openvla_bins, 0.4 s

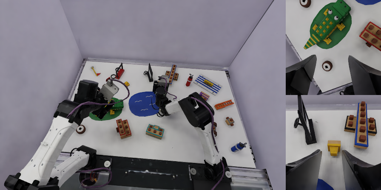R 116 -73 1046, 10 -76 65, 99 11 -2, 39. L -207 52 753, 18 -10 98, 74 67 -7, 66. Camera 882, 3 -56 -83

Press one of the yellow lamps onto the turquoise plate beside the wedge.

128 128 128 129 128 128 107 128 128 128 129 128 128 190
